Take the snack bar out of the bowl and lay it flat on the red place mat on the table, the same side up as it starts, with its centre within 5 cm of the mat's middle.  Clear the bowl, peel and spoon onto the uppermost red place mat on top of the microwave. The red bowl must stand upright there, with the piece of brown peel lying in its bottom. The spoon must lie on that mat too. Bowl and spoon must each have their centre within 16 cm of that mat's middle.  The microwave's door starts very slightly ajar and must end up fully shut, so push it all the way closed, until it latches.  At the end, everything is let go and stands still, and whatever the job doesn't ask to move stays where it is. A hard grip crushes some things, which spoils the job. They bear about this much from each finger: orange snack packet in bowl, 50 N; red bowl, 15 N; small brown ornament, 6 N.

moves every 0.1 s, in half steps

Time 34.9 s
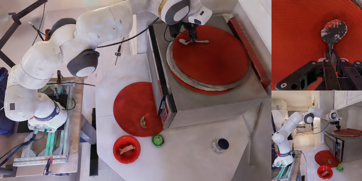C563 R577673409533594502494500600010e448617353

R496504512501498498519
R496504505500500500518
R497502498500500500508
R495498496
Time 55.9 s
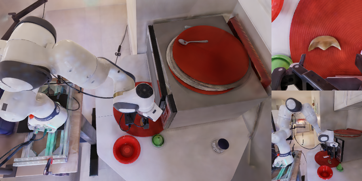C563 R513740325502600499487501599089e428593328

R510506490503498505500
R503504502503500505500
R499502504
R499502504
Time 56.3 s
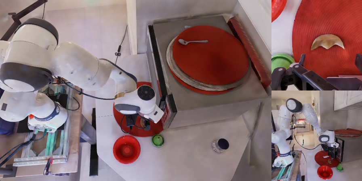C563 R514740324502600500487501599089e429594327

R499500504
hold
hold
hold
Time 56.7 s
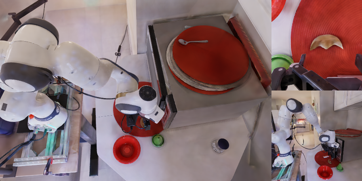C563 R514740325500600501487499599089e429594327

hold
hold
R498500496
hold
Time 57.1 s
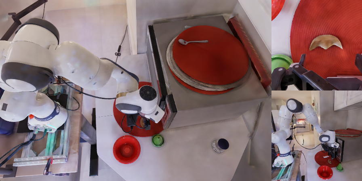C563 R514740325500600501487499599089e430594328

hold
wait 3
R502520501500498500500
R505540504
R506554502
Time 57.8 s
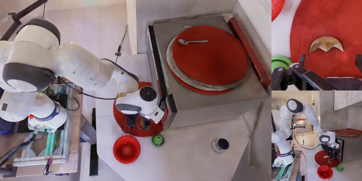C563 R513742325499600501486499599089e431595328

R510564500
R513558500
R514550498
R514540498
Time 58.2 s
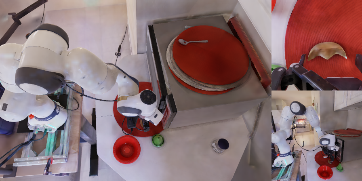C563 R513750325497600501486499599089e436599327

R514536498499498494500
R514524498499498494500
R514516498499498494500
R514508498498498493500
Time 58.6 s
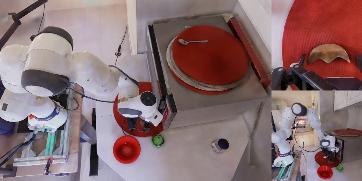C563 R513754325498600501486499599089e438601327

R512504497498498493500
R511502499
R510502497
R507502498
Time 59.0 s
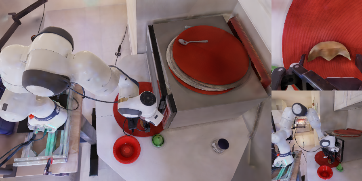C563 R514754325500600501486499599089e438602327

R502502497
R498502499498500499487
R497502500500500500487
R497500500500502500491
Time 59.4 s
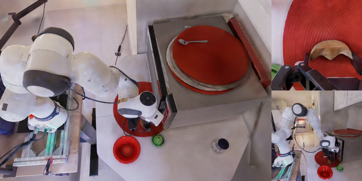C563 R515754325500600500485500599076e439602327

hold
hold
hold
hold
hold
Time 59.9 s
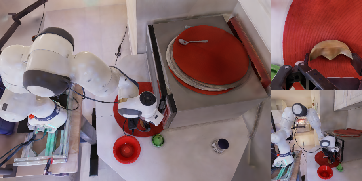C563 R515754325500600500485500599076e439602327

hold
hold
R497484500
R497470500
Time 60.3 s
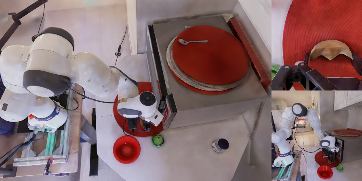C563 R515754325501600500486500599076e438601327

R497448500
R497428500
R494408501
R490394503
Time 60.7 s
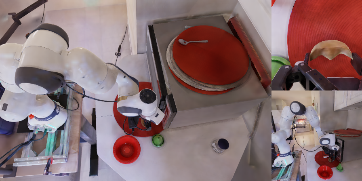C563 R516747324502600500486501599076e435598327

R488416503
R483444505
R482470506
R485488506502500507500
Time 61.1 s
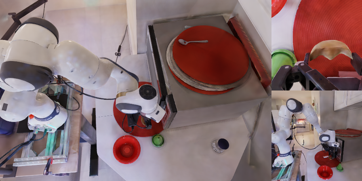C563 R516739324503600499486501599076e429594328

R488492506502500507500
R492490507
R498490506
R502490504
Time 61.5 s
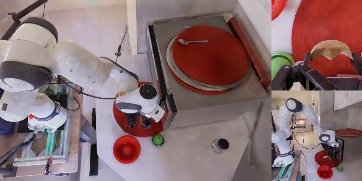C563 R514739325500600500485500599076e429593328

R503492502
R504496501
hold
hold
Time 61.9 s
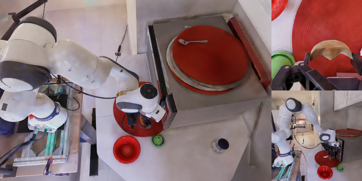C563 R514737325500600500486500599076e428593328

hold
hold
hold
hold
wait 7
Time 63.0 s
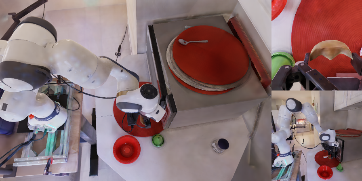C563 R514738325499600500486500599076e428593328

hold
hold
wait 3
R486498476
R470498454
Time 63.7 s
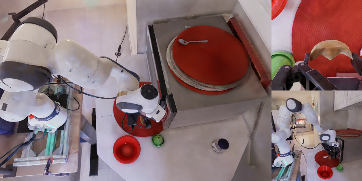C563 R514738324499600500485499599076e428593327

R444496413
R422492383
R403484361
R395478355
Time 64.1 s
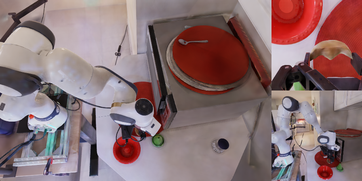C563 R505739307497600501486499599076e425592322

R395478362498500493500
R399478373498500493500
R420500407498498493500
R440520438
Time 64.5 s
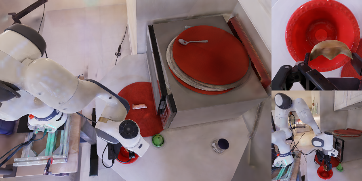C563 R492738287498600501486499599076e419589317

R464538472
R482550491
R491550498
R496544499
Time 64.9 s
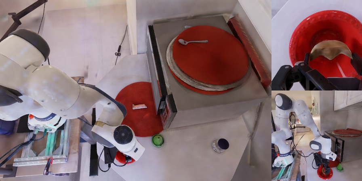C563 R489745285499600501485499599076e421591315

R498538499
R501532498
R504520498
R505512497
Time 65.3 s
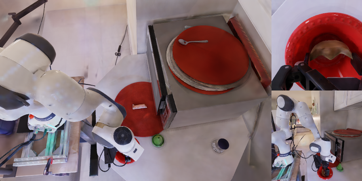C563 R488749285498600501485499599076e425593314

R507504498
R507500498
R505500497
R505500497
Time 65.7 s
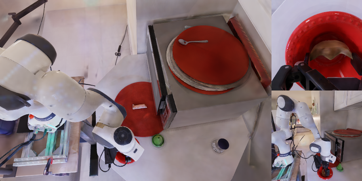C563 R489749285499600501485499599076e425593313

R504500498500500497506
R500500500498500499506
hold
hold
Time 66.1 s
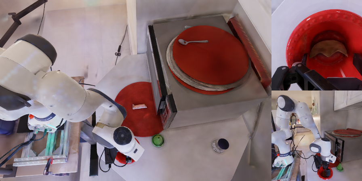C563 R489749285500600500485500599082e425594313

hold
R496500502
hold
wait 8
R498472499
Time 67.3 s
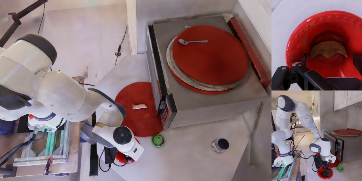C563 R489750285500600500485500599082e425593314

R498444499
R499412492507502501460
R495390486513502503460
R494412465532504505460
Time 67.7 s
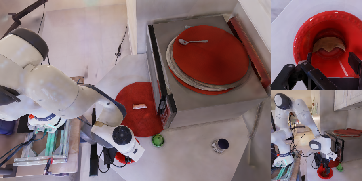C563 R489742284500600500486500599069e420590315

R498442445549502505467
R504474430563502506477
R514498420572502505487
R527514427576502504500
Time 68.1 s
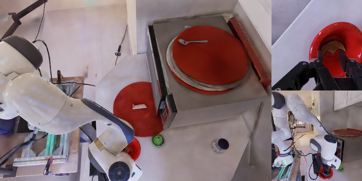C563 R484734272495596528491472595035e417591307

R536526437579502503500
R544530450578502500500
R548530459580502499500
R547526466574502497500
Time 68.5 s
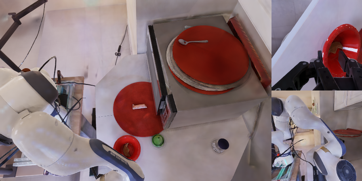C563 R484737264492580559497440580035e424605290

R547522469568502495500
R545516475555502492500
R545508482543502490500
R541498489530500488500
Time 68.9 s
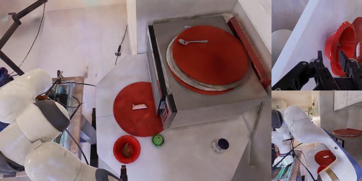C563 R485741261491564576500424565035e428620278

R538490497521500489500
R533484500515500487500
R530480503513500487500
R526480503511500489500
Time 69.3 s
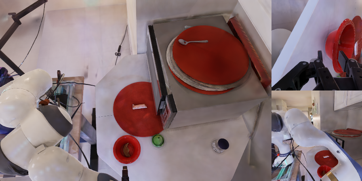C563 R487741260491562578499422562035e429624276

R525482504511500489500
R519488502510500490500
R511496499508502493500
R506500499
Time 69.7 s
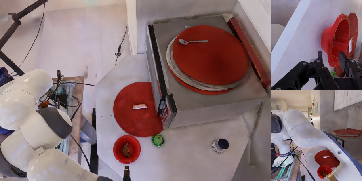C563 R489739260494559581496419559035e428625274

hold
hold
hold
hold
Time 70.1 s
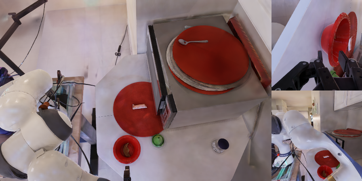C563 R490739260495558581496418558035e428626274

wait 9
R496500499
R496500499
R496500499
R497500500
hold
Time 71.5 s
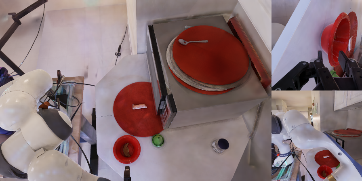C563 R490739260495558581496419558035e428626274

hold
hold
hold
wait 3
R498514522
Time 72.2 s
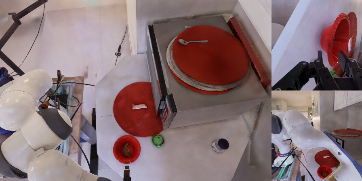C563 R489739261495558581497419558035e428626274

R500526543
R500540561
R502548572
R505542565
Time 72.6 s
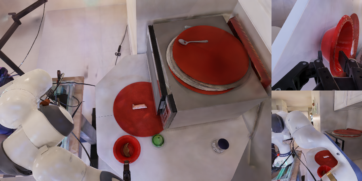C563 R488745269492558581498419558035e430625276

R505532552499500494500
R506524541499500492500
R508520532499502492500
R508512522499502492500
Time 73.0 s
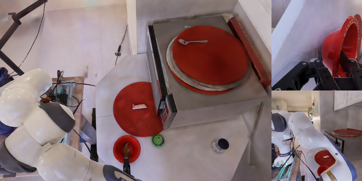C563 R487749275492558581499419559035e431624278

R510506513501502493500
R512502507502502491500
R513500503500502490500
R513500503500502490500
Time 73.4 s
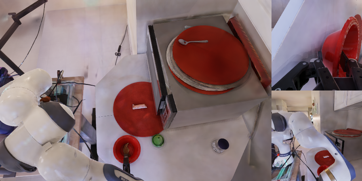C563 R487749276492559581498419559035e431624278

R513500503501502493500
R512500501501502493481
R509500502501500496481
R503500500501500496484
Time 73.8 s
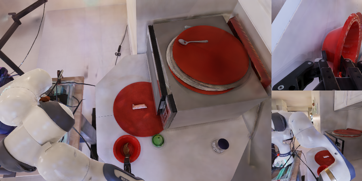C563 R489749276494559581496419559019e431623278

R501500498501500498494
hold
hold
hold
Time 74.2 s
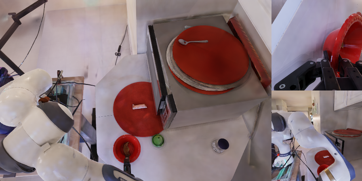C563 R489749276495559581496419558016e430623278

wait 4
R500488500
R500474500
R500454500
R499436502
R495418503
R493404505
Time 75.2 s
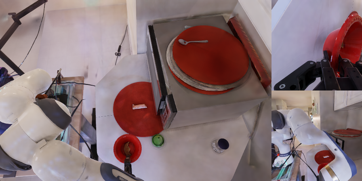C563 R490742275495559580494420559016e429619279

R489424507
R489448507502502504500
R488472509503502505500
R487486510503502505500
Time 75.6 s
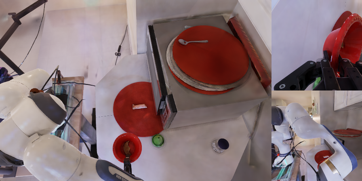C563 R490736275495560580493420560016e427615281

R490492510505502507500
R492490507503502505500
R495490503
R499492502
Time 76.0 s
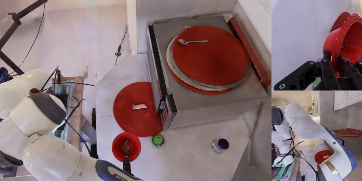C563 R489735276495559581495419559016e427615281

R499492502
R500496500
hold
hold
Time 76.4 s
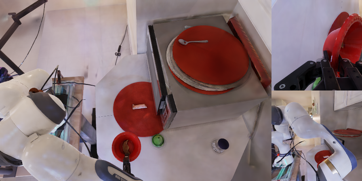C563 R489734276495558581496419558016e426614282

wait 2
R505478509500504500500
R511452519500506500500
R520408533497512500500
R527372544497516500500
R528344555494520501500
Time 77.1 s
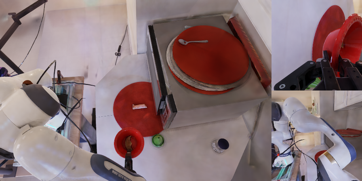C563 R493722280499558582500418558016e423607286

R528330562494522501500
R527328567493522502500
R525330568493522502500
R533338574493522502500
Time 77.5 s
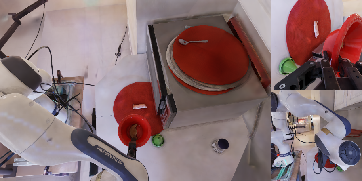C563 R498699288507559580506419559016e415594297

R541346580494524501500
R557360590494526501500
R566372597494526501500
R584392604493526499500
